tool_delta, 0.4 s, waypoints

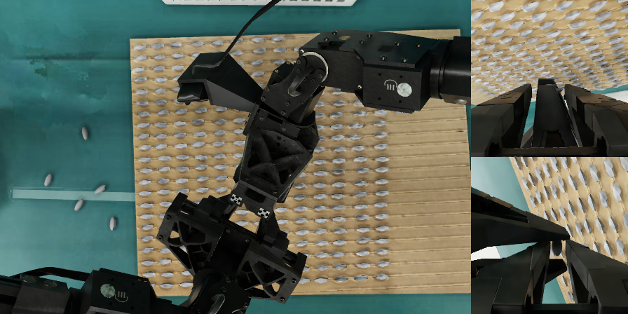R 3 592 -17, -30 73 -62, 33 69 65, 6. L -2 592 -28, 25 84 49, -89 1 45, 22. Camera 686, -3 100 5, 100 3 0

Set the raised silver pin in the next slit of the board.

R501499495500500500496 L501499495501501500506
